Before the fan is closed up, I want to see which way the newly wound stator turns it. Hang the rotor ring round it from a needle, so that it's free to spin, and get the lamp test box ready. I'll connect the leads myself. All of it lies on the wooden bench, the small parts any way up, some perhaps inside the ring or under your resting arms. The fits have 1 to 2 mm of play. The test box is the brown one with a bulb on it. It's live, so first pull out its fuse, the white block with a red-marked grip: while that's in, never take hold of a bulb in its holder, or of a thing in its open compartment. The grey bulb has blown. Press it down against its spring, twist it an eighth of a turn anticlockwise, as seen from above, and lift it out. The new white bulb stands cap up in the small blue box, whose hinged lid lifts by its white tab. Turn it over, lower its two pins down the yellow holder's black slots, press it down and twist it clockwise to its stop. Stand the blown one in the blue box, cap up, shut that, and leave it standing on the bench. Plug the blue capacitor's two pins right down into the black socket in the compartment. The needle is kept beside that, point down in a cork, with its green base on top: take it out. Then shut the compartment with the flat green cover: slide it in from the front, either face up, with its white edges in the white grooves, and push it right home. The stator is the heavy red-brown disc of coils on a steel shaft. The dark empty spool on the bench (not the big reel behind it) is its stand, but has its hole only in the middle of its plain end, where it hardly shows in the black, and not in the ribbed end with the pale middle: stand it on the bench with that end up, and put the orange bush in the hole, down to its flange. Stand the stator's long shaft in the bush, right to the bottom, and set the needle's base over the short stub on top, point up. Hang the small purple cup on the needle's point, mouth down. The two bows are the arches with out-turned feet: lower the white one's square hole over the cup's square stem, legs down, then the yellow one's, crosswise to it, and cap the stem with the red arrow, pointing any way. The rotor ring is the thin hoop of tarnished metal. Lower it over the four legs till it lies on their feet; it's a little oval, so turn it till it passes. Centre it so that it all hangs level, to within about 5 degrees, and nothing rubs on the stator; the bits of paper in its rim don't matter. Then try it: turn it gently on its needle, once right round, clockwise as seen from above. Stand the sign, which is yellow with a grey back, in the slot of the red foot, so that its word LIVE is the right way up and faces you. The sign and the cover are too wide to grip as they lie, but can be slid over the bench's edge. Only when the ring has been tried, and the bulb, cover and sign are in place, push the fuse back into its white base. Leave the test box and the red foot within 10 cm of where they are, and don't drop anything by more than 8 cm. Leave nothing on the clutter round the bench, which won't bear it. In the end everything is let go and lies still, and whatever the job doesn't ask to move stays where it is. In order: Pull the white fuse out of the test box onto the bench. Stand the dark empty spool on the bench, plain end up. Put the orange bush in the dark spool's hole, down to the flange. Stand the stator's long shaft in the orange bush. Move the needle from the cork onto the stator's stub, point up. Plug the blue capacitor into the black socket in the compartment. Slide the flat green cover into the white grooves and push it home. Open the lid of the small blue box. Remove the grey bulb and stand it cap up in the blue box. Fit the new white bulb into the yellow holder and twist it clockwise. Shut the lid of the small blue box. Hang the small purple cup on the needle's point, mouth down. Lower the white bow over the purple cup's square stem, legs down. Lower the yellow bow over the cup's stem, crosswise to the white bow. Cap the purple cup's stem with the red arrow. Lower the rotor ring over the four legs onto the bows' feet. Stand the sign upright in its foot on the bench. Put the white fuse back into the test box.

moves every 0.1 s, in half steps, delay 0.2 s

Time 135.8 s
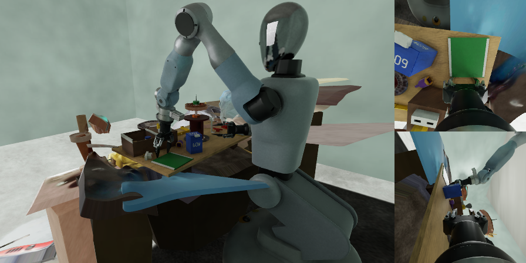C517 R518580538401502490496401517047e648531591 L457605500481598508441495419071e496465436

L536506472
L536506470
L534506470
L532506471
L522504478
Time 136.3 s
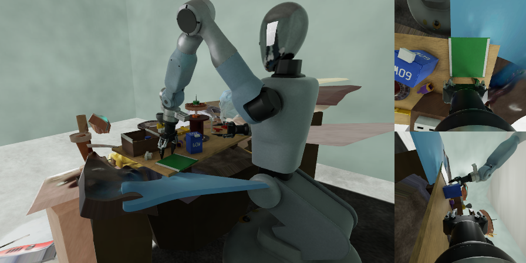C517 R518580538401502490496401517047e648531591 L464605496481598508440496420071e498463433

L520504479
L520508481
L520506481
L520506481
L520504481
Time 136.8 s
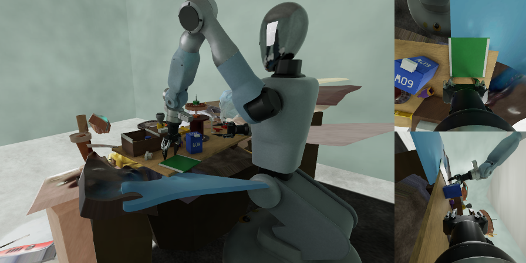C517 R518580538401502490496401517047e648531591 L467604493481598508440495420071e500462430

L520502481
L517502483
L510504488
L506506491
L505506493
